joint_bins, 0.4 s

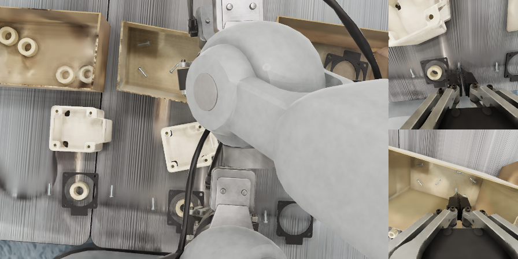R joints -22 81 -71 48 107 -22 31, 396 -6 54, 12 8 -99, 21 -98 -5, 3. L joints 43 -87 59 -51 -101 12 -49, 203 -40 13, 1 1 -100, 0 -100 -1, 4. Camera 308 5 688, 2 0 -100, 11 -99 0

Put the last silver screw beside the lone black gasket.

128 128 128 127 128 128 128 1 130 127 123 130 125 123 127 45
